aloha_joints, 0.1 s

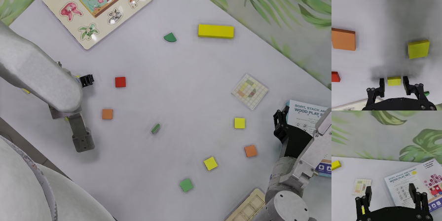R joints -7 19 -2 -126 30 61 -10, 462 -205 193, 80 16 -57, 17 -98 -3, 71. L joints -75 51 129 -123 30 56 -61, 253 267 15, 21 31 -93, -83 56 0, 36. Camera 166 -95 1004, 17 14 -98, 63 -77 0
[-1.304, 0.885, 2.255, -2.151, 0.530, 0.985, -1.061, 0.51, -0.127, 0.331, -0.038, -2.207, 0.527, 1.060, -0.179, 1.00]

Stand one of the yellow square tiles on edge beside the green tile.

[-1.305, 0.885, 2.255, -2.152, 0.530, 0.985, -1.062, 0.33, -0.127, 0.331, -0.038, -2.207, 0.527, 1.060, -0.179, 1.00]
